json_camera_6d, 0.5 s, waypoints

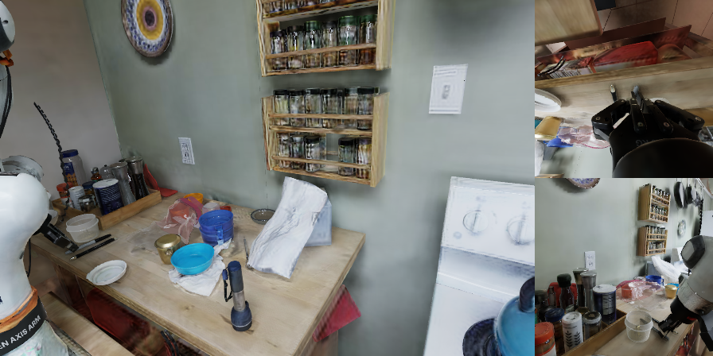R -614 218 955, 39 68 62, -72 -20 67, 10. Camera 508, -8 -93 -35
{"arm": {"position": [-0.614, 0.218, 0.955], "rotation": [-0.575, 0.707, -0.411, -0.718, -0.195, 0.668], "gripper": 0.010}}

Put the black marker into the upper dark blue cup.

{"arm": {"position": [-0.610, 0.181, 0.940], "rotation": [-0.595, 0.694, -0.406, -0.706, -0.208, 0.677], "gripper": 0.000}}
